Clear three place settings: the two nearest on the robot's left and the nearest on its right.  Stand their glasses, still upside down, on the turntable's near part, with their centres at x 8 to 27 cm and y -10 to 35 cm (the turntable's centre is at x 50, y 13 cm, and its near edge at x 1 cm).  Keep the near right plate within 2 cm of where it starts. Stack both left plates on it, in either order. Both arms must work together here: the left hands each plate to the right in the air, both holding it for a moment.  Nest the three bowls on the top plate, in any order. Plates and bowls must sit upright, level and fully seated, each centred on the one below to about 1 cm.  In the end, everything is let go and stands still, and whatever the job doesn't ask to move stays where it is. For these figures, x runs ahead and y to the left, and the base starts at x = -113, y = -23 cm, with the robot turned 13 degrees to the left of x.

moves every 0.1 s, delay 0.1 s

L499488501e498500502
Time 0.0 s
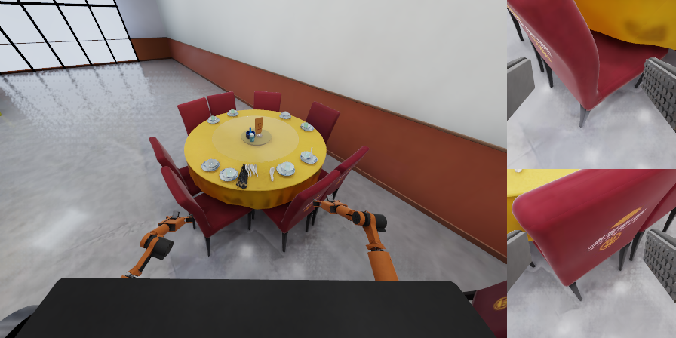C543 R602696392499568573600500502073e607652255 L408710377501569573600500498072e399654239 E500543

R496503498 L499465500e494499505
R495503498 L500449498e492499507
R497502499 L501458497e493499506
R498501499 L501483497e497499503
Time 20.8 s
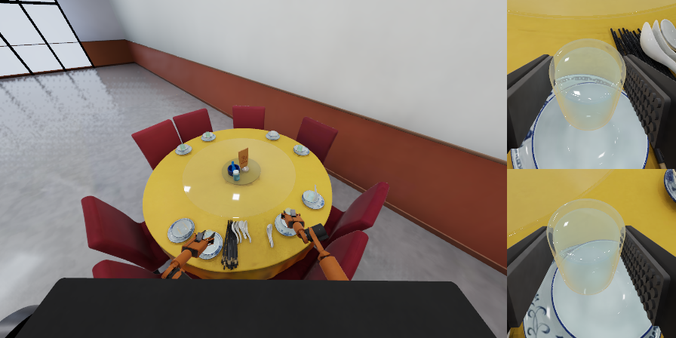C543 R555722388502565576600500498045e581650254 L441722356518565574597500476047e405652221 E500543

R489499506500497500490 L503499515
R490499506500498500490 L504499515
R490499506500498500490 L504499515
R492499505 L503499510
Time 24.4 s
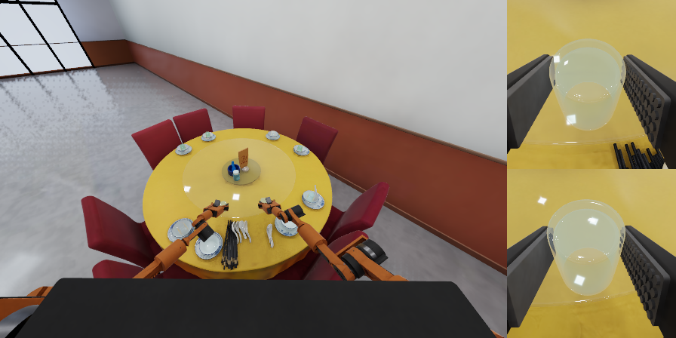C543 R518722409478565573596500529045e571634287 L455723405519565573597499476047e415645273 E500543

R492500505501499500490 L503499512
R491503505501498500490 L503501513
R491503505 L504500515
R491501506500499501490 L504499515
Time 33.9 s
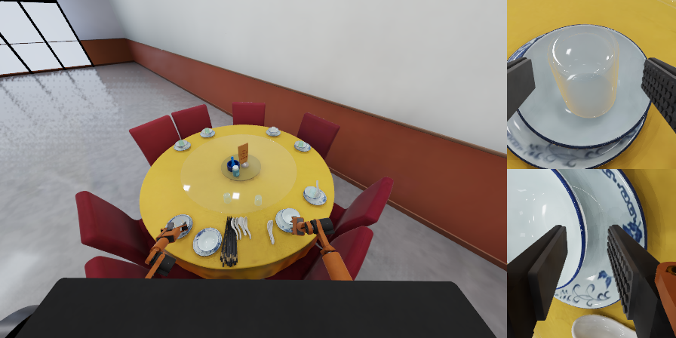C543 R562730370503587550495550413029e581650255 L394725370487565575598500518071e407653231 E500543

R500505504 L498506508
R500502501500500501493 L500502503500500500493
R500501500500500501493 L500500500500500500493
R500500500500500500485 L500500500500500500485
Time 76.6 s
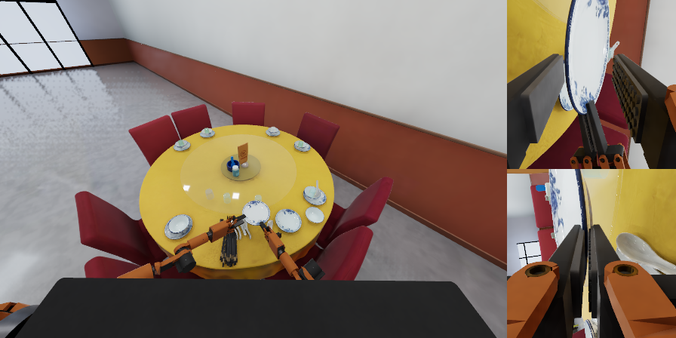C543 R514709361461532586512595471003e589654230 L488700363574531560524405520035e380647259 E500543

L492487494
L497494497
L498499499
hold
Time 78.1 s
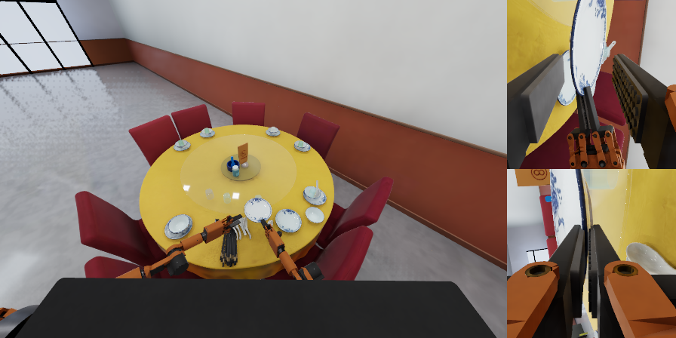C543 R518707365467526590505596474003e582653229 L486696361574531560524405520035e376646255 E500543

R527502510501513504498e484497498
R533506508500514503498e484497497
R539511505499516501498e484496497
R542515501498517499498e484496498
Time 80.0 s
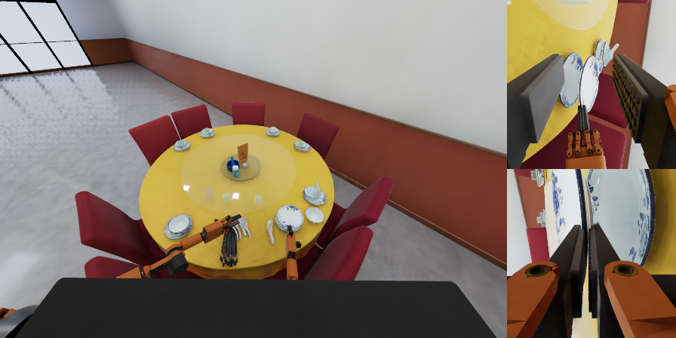C543 R556722362516535592494594466003e568649227 L482699363570537561526407527035e377647253 E500543

L472516510490491505500e506504490
L463519511488488506500e508505488
L454520510487485507500e510505486
L445521507486483507500e510505484
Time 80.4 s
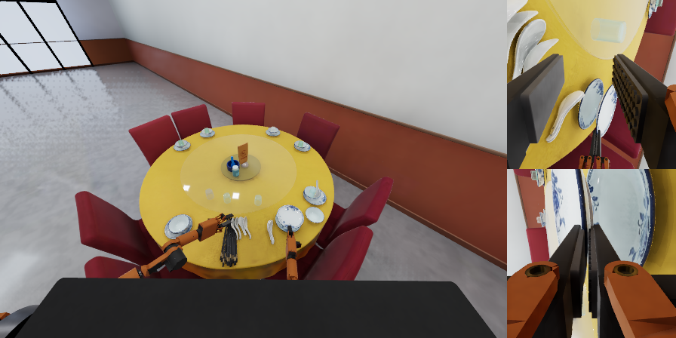C543 R556722362516535592494594466003e568649227 L464707368553555565526417549035e381649248 E500543

L436521503485480507500e511505484
L429521498485477507500e512505483
L424519492485476507500e512504483
L422516484485476507500e512504484
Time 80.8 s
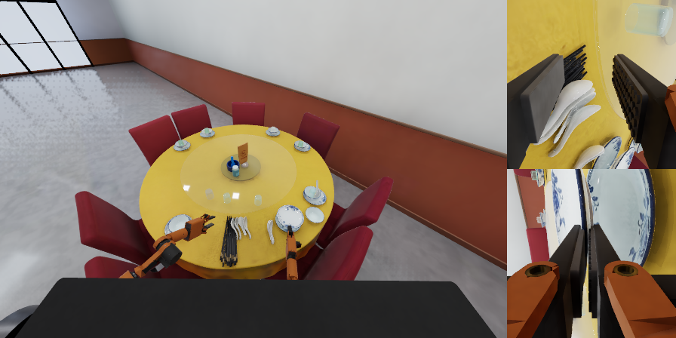C543 R556722362516535592494594466003e568649227 L437715367528571564515431571035e385650242 E500543

L424513478487476507500e511503484
L429510474489476506500e510503485
L437507472490478505500e509502487
L449505474492482504500e507502490
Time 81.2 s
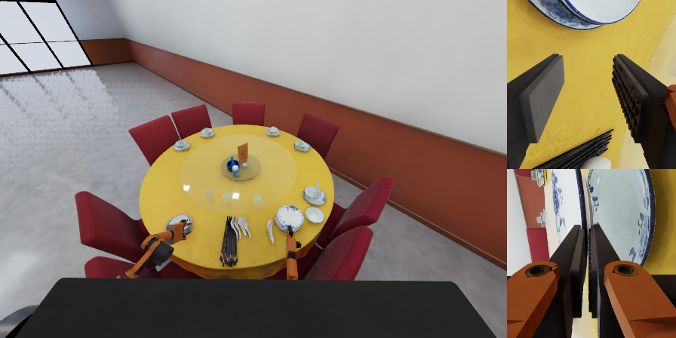C543 R556722362516535592494594466003e568649227 L407719357500583555493445583035e388651236 E500543

L463503479494487503500e505501493
L479501487496493502500e503501496
L492500495499497501500e502501498
hold
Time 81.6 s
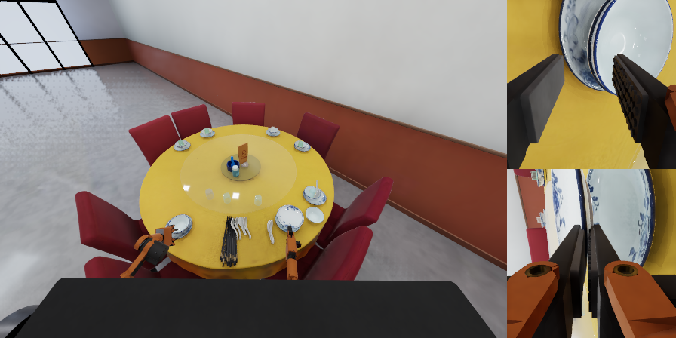C543 R556722362516535592494594466003e568649227 L396720351491586549484450585035e390652234 E500543

hold
hold
hold
R500506500 L499505504500500499493
R499511501 L499509508500500499493
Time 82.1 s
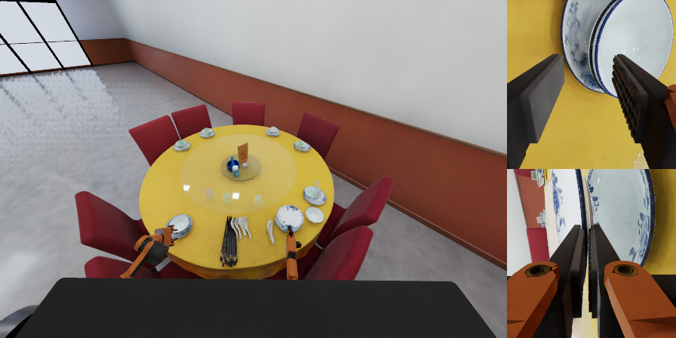C543 R556723362517535592494594466003e568649228 L396721351491586550484450585034e390652234 E500543

R499511502 L499509509500500500494
R499510502 L499509509
R499510501 L499511508
R499509501 L498512508
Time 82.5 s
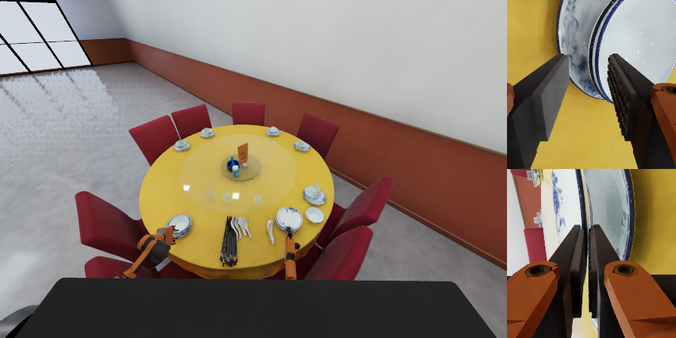C543 R555728363517535592494594466003e569650232 L396726354491587549484450585028e390652236 E500543

R500507502 L498510507
R500507501 L499510507
R500508501 L499511507
R499506501 L499509506
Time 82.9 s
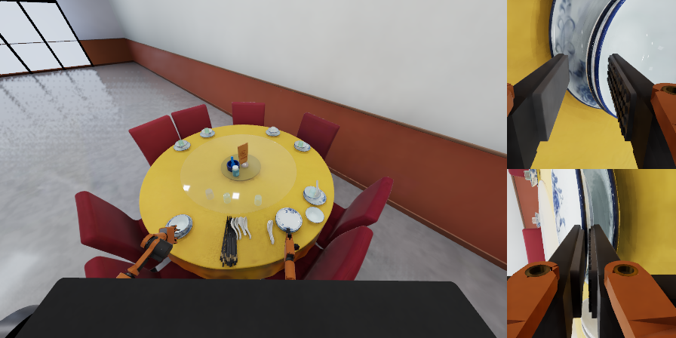C543 R555731363517535592494594465003e569650235 L395730357491587549484450585028e391652239 E500543

R500500501500500500514 L500504503500500500491
R500497500500500500511 L500501500500500500491
R500499500500500500508 L500500500500500500484
L500500500500500500487
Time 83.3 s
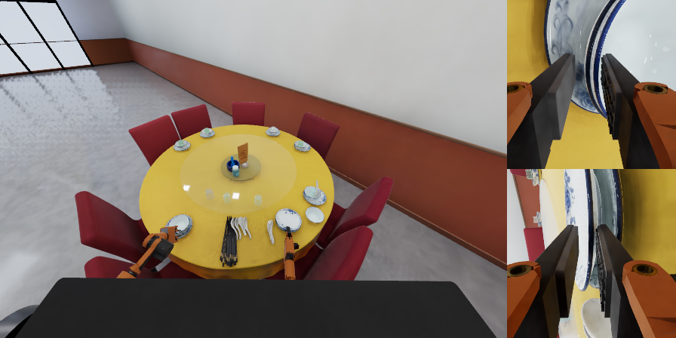C543 R555730364517534593494594466013e569650235 L395731358491586549484450585015e391652240 E500543

R499498494 L500500500500500500489
R498496488 L500500500500500500493
R499499490 L500500500500500500495
R499497491 L500500500500500500495
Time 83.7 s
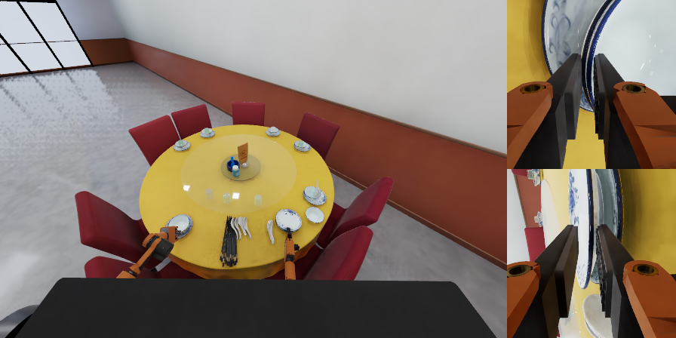C543 R554729361517534593494594466013e569650231 L395731358491586550484450585008e391652240 E500543

R498494490
R498494488e504501486
R498491491500500500532e504501487 L500499499
R499489494500500500532 L500498500
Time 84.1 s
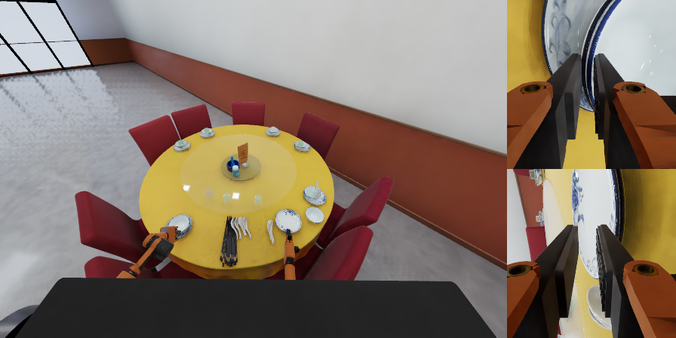C543 R554725357517534593495594467022e569650226 L395731358491587549483450585008e391652240 E500543

R499488495500500500523 L500497500
R499488495500500501506 L500496500
R499489495 L500496501
R499490495 L500496501
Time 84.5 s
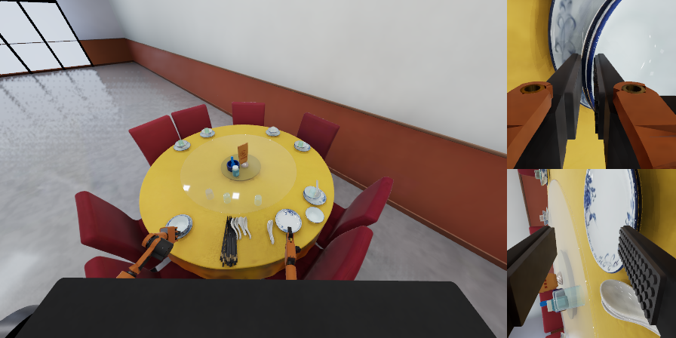C543 R553719356516533593495594467043e568649220 L395730357491587549483451585008e391652240 E500543

R499490496 L499497501
R499493497 L499498500
R499488495 L500485500
R499480493 L500471501
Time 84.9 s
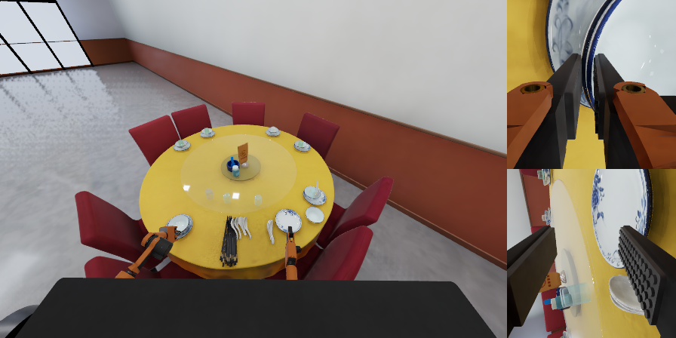C543 R553714354516533593495594467043e567648216 L395727357491587548483451585008e390652240 E500543

R499489494 L500479501
R499499498 L500491501
L500496500
Re506503502 L500496501
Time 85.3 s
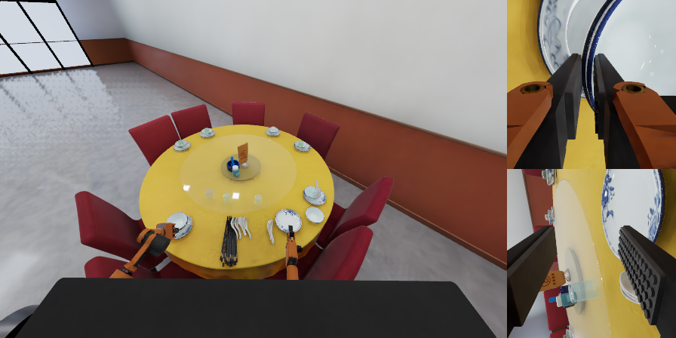C543 R553711353516533593495594467043e566646213 L395721357491587549483451585008e390651240 E500543

Re507503502 L500495501
L500495500
L500497500
hold
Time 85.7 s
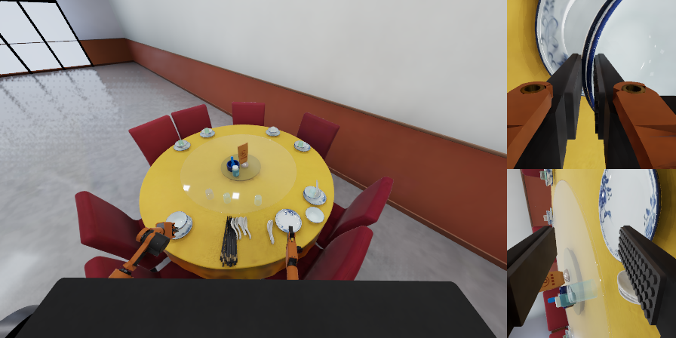C543 R553711353516534593494594467043e567647213 L395719357491587549483451585008e389651239 E500543

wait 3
L523505492499509501493e499501493
L575515467499528501493e498501475
L615520442500541500493e499501460
L597515442500532498493e500500465
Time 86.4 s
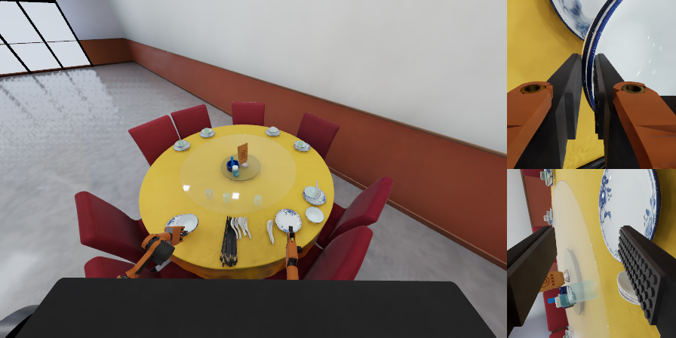C543 R553711353516534593494594467043e567647213 L428724342511587548519451585008e389652233 E500543

L542505472500513498493e500500484
L506501495
hold
hold
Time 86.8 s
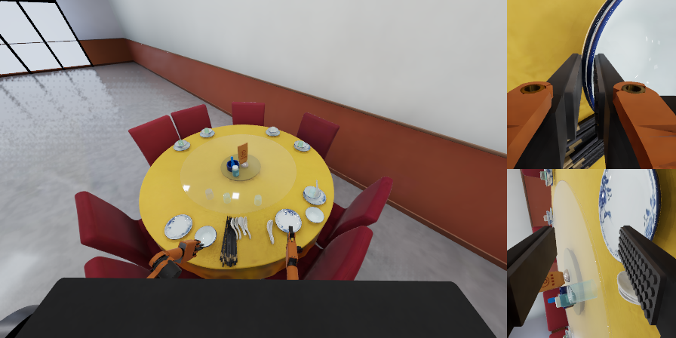C543 R553711353516534593494594467043e567647213 L434726337515587547525450583008e389651227 E500543

hold
L500505500
L500511500
L500514500
L500514500
L500509500
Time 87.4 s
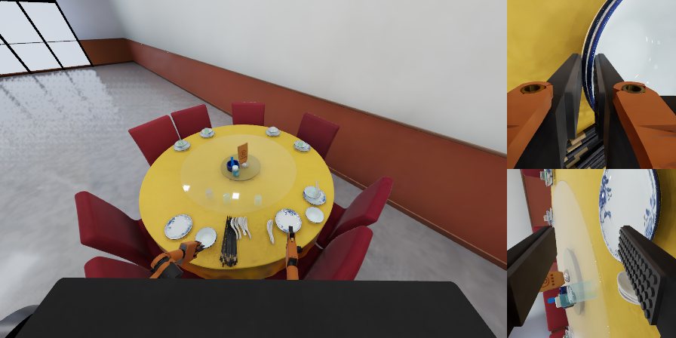C543 R553711353516534593494594467043e567647213 L434731337515587547525450583008e389652227 E500543

L500507500
L500508500
L500505500500500500526
L500501500500500500526
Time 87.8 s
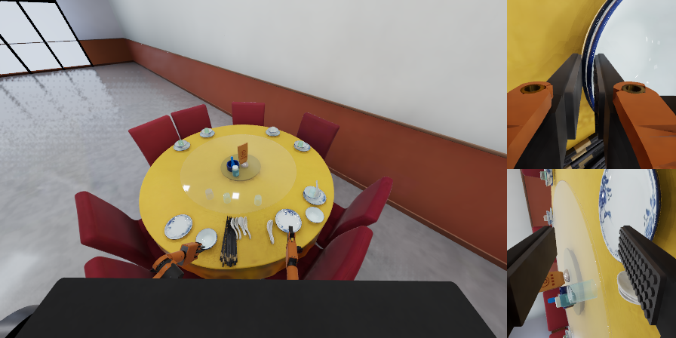C543 R553711353516534593494594467043e567647213 L434733338515587548525450583010e390652227 E500543

L499501500500500500522
L499501499500500500506
hold
hold
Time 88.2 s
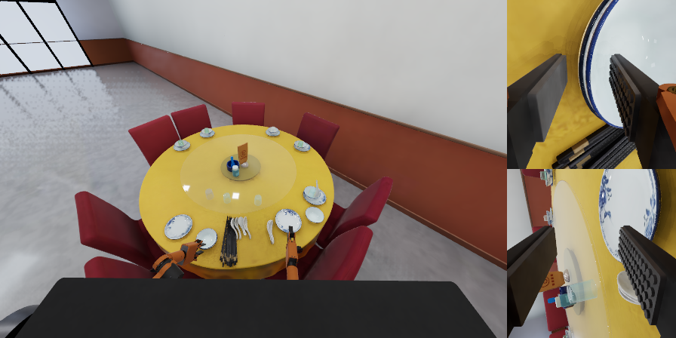C543 R553711353516534593494594467043e567647213 L434733338515586548525450583031e389651227 E500543

hold
L499493496
L498486492
L496472488
L495462483
L497469488500500501491
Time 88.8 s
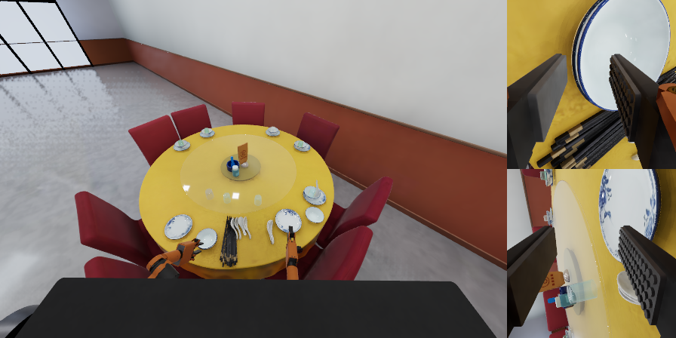C543 R553711353516534593494594467043e567647213 L432720334515586549524449583031e388651224 E500543

L499479495500500501491
L499489499500500500490
L500497499e495499503
L500501499
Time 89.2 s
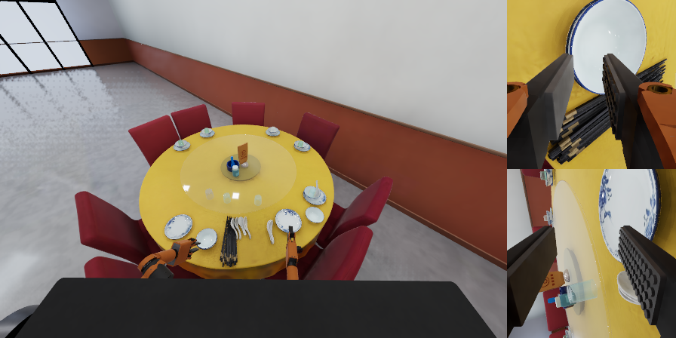C543 R553711353516534593494594467043e567647213 L432715333515586549525449582020e386650223 E500543

hold
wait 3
L499500502e500500501
L496502507502498499500e501500500
L492504513504497499500e503500497
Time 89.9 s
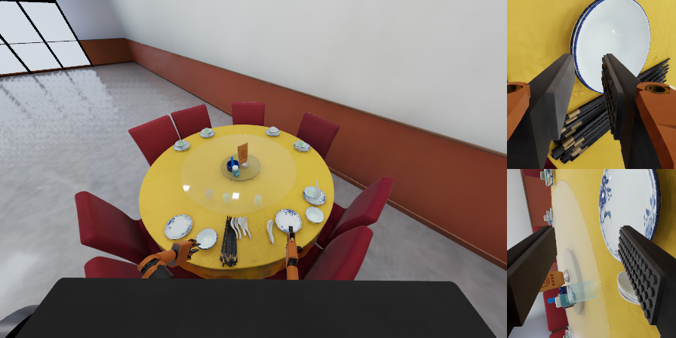C543 R553711353516534593494594467043e567647213 L431716333515586549524448582020e386650222 E500543

L488505519506496499500e505501496
L484506523508495499500e507501494
L479507524509494499500e508501492
L475508524509493498500e509500492
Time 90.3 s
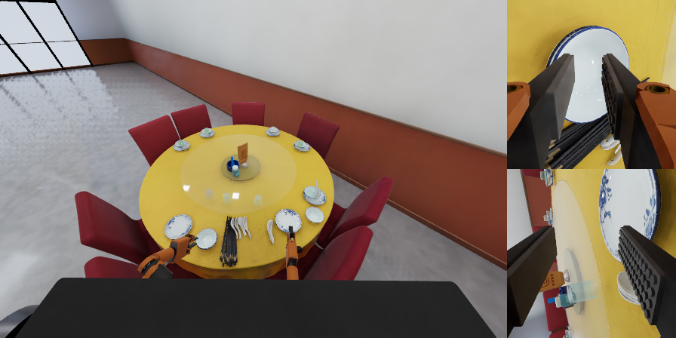C543 R553711353516534593494594467043e567647213 L425718343512579560517439577020e388650220 E500543

L472508523510494498500e509500491
L469508521511494499500e510500490
L467509516511494499500e512500489
L467509511511495499500e512499488
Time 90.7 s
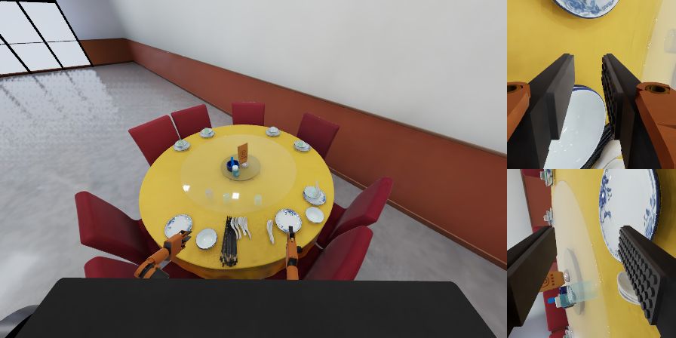C543 R553711353516534593494594467043e567647213 L411721352508568573509427568020e392650216 E500543

L467509505510495500500e512499489
L468509500509496500500e512499489
L471509495509497499500e512499489
L474509491508497499500e511498490
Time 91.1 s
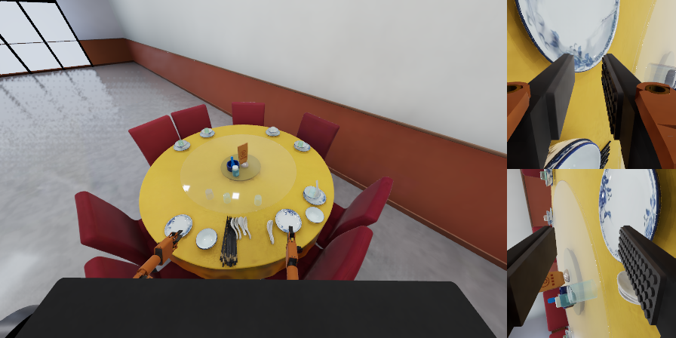C543 R553711353516534593494594467043e567647213 L397725353503556583504417556020e397649211 E500543

L478508488507498499500e510498491
L481507487506499499500e510499492
L484506486505499499500e509499493
L489505488504499500500e509499494
